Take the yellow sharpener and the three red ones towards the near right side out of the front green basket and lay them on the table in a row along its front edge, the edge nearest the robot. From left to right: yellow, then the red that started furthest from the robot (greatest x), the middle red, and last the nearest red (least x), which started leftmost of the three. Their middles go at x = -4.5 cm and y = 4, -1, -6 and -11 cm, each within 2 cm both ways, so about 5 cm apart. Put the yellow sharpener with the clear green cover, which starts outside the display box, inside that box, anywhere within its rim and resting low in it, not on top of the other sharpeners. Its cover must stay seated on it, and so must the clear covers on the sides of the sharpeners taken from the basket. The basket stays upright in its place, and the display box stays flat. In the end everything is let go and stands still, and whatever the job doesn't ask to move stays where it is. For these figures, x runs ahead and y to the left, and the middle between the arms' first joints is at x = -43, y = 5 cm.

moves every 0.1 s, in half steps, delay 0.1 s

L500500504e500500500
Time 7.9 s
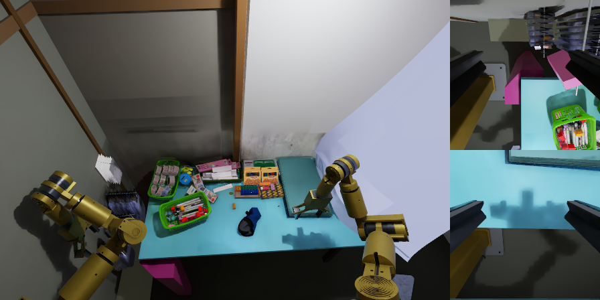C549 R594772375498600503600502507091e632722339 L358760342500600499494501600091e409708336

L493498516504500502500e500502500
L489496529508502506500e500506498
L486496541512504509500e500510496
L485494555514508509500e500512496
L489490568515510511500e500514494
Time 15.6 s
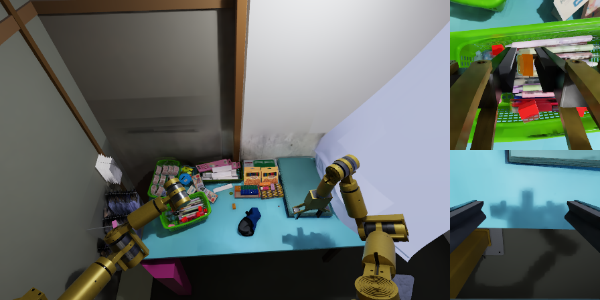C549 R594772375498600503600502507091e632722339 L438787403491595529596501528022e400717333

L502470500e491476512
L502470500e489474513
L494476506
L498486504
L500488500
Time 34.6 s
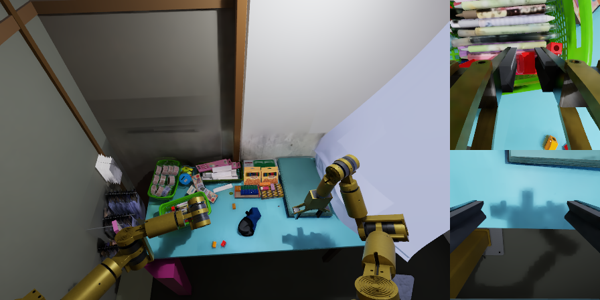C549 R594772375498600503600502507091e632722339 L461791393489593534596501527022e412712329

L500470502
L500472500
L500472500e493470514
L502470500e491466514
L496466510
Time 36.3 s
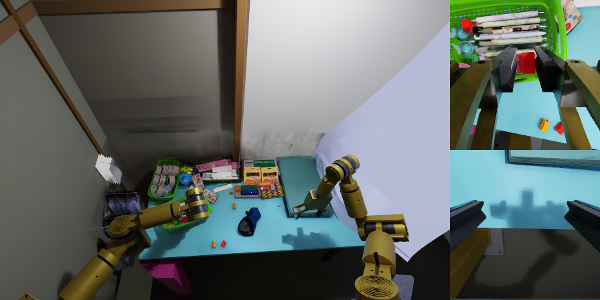C549 R594772375498600503600502507091e632722339 L462775393490594534597501525022e411699333

L608528461500556498500e516498491
L639542437500574500500e529498485
L649552411502582502500e533498482
L637558393502582502500e531498481
L614556387500574502500e527500483
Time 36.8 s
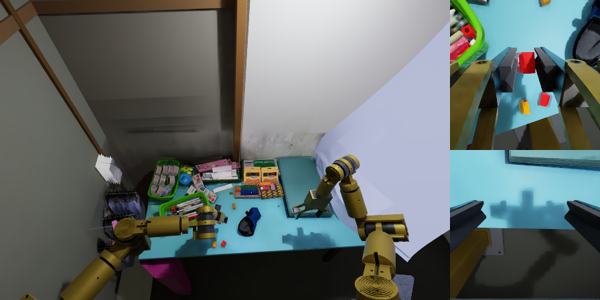C549 R594772375498600503600502507091e632722339 L495785377513593533593500464022e416699331

L581548404500556502500e523500487
L545530438500534500500e512500493
L515512477500512500500e502500498
L500504496
L500500500
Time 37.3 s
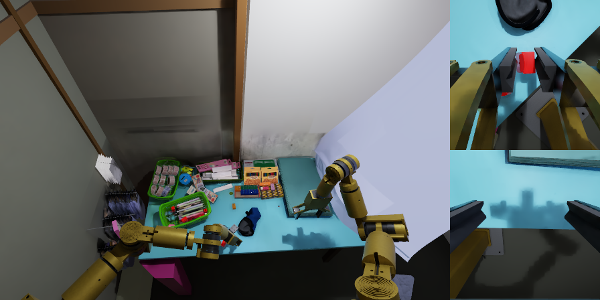C549 R594772375498600503600502507091e632722339 L510794360524593527575500433022e421699328

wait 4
L500512500
L500524500
L500526498
L498524498
L498522498
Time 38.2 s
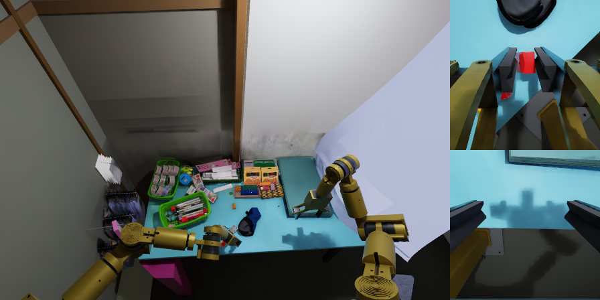C549 R594772375498600503600502507091e632722339 L510797360523593527575500433022e421701328

L500522500
L500516500
L498512498
L500512498
L500508500
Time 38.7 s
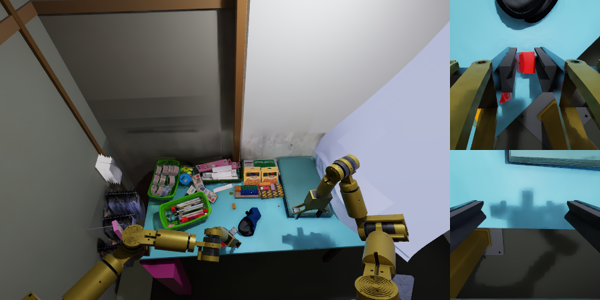C549 R594772375498600503600502507091e632722339 L510802360523593527575500433022e421703327

L500504500500500500512
L500502500500500500512
L500500500500500500509e502490502
Le502490502
L500498504
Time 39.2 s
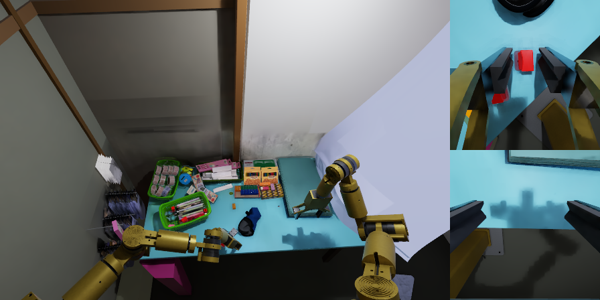C549 R594772375498600503600502507091e632722339 L510803360523594526574500433033e421703327

hold
hold
L500488498
L500476500
L500470502
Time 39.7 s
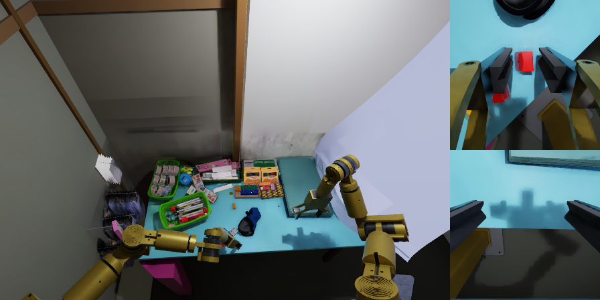C549 R594772375498600503600502507091e632722339 L510802360523594527574501433033e421702327

L502470500
L502480502
L502492502
hold
hold
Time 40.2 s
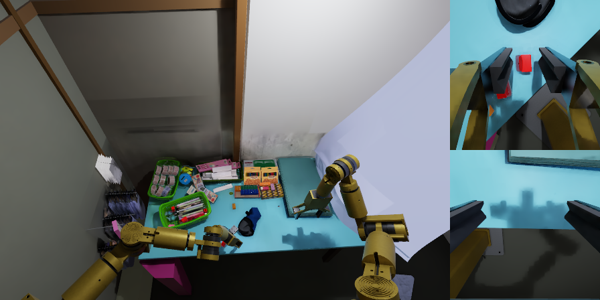C549 R594772375498600503600502507091e632722339 L510797360523593527574500433033e421699328

hold
L496496506500496500500e498500502
L481484521500484500500e494504502
L464472540500466498500e490510504
L443462559500452498500e486516505
L418456572502440498500e484522505
L396456575502428498500e482526505
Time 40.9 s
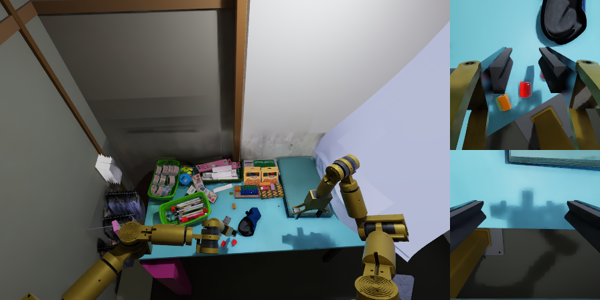C549 R594772375498600503600502507091e632722339 L499789371515593534591501459033e419701329

L374460570500422498500e480528505
L359466557500418496500e476530505
L352474543502420498500e476532505
L355482525502426502500e482528501
L373490508500436502500e486524499
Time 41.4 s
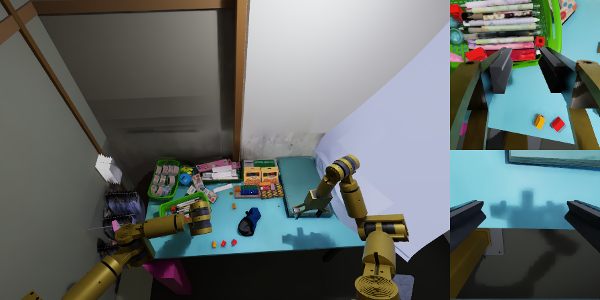C549 R594772375498600503600502507091e632722339 L462778387487592538594500533033e414708330

L404496497500452502500e488518499
L444500495498472502500e494510500
L482500499498490500500e498504500
L498500500
hold
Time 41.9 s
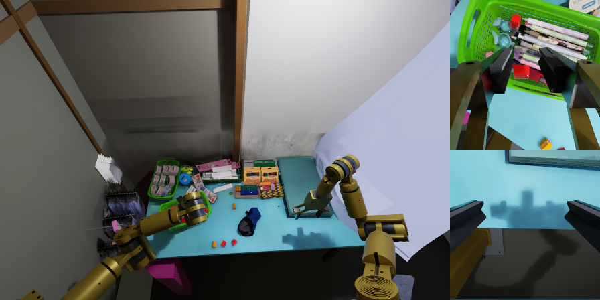C549 R594772375498600503600502507091e632722339 L444777388474591531579501561033e411712330

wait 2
L500512496500504500509
L498524494500506500509
L494530492500506500506
L496526494500506500500
L496528496e482504507
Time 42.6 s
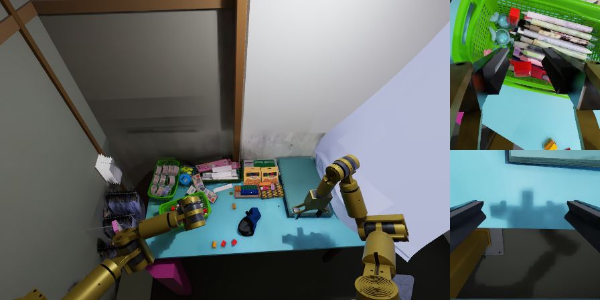C549 R594772375498600503600502507091e632722339 L444781387476591533581501558041e409715330

L498528498e484500507
L494526504
L498528500
L498520498
L498516500
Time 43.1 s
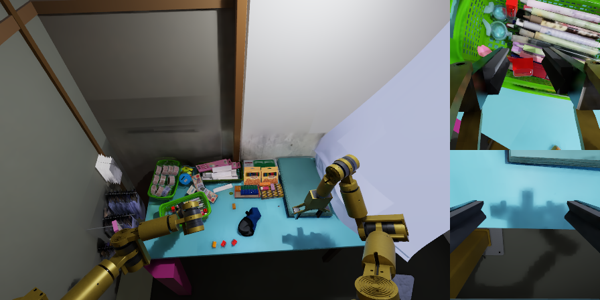C549 R594772375498600503600502507091e632722339 L444788386477591533582501557041e406717330

L498520500e492498506
L498514500500500500483e492494506
L496500504500500502483
L498498500500500500490
L500500500
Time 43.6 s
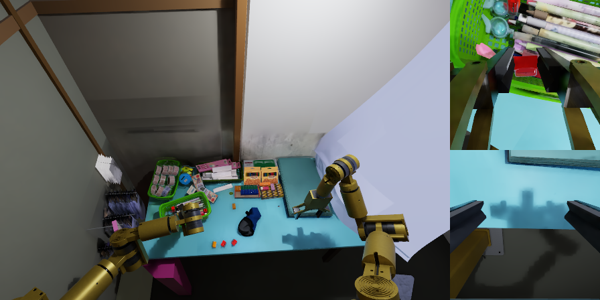C549 R594772375498600503600502507091e632722339 L444791386476592532582501557027e405718330

hold
hold
L500488500
L500476500
L502470500
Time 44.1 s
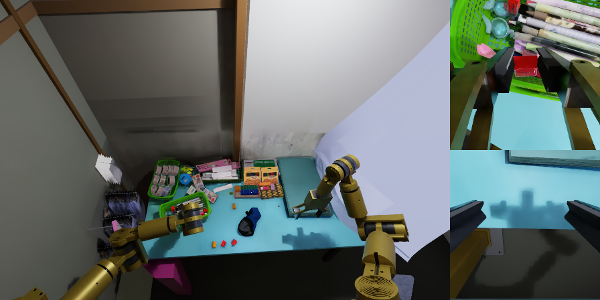C549 R594772375498600503600502507091e632722339 L443790386476591532582501557027e405717331

L502470500
L502472500
L502472500e495472512
L502470500e495470514
L498466506
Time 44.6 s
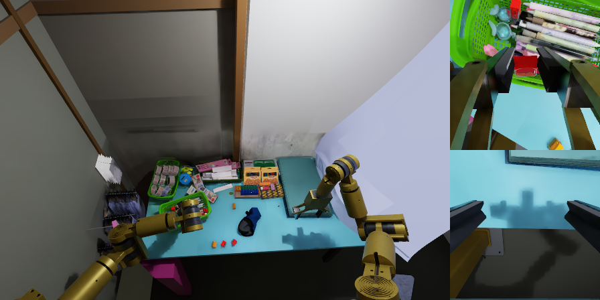C549 R594772375498600503600502507091e632722339 L444783385476592532582501557027e405712333

L500480502
L500480502
L500474500
L502472500
L502472500e498470510
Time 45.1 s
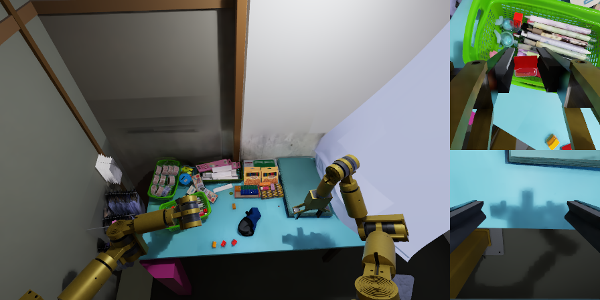C549 R594772375498600503600502507091e632722339 L443776386476591532582501558027e405708334

L502470500e496466510
L498478506
L500492504
hold
hold
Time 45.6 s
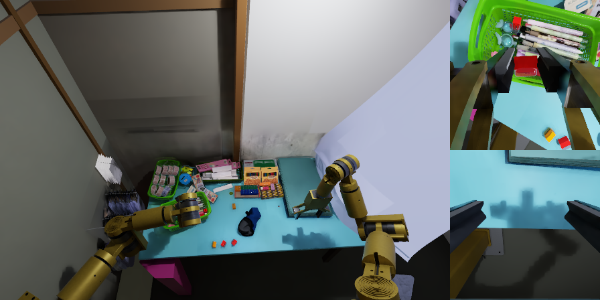C549 R594772375498600503600502507091e632722339 L444771386476592533582501557027e405704335

hold
L508504500500504500500e502500498
L530510499498516500500e506500498
L558520497498530500500e512500495
L582530494498542498500e516502493
L603538489496554498500e518502491
L619542480498562498500e525500489
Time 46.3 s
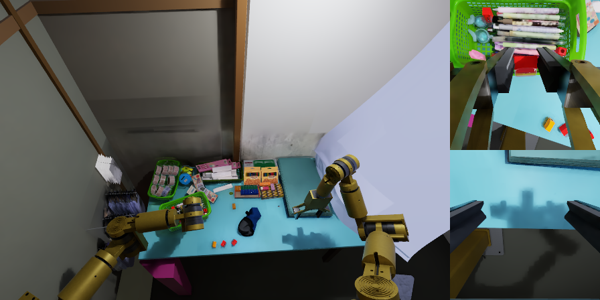C549 R594772375498600503600502507091e632722339 L459776386487592536594500533027e408703334

L630542472500566498500e527500487
L636544463500570498500e531500485
L634542455502572498500e529500483
L629538446506570498500e529502483
L619534442506566498500e527502483
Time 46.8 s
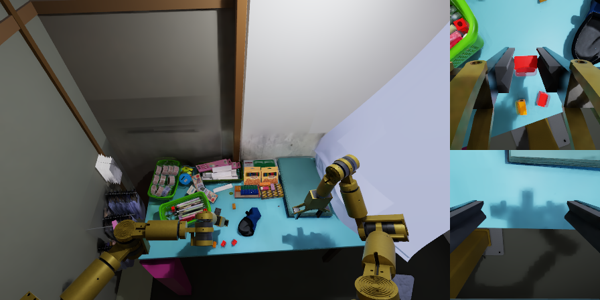C549 R594772375498600503600502507091e632722339 L495787377515592537594499466027e414703331

L607530441506562496500e523502485
L591524444508552496500e519502487
L568520453508542496500e517502489
L554514463506530496500e512502493
L527508479504518500500e510500494
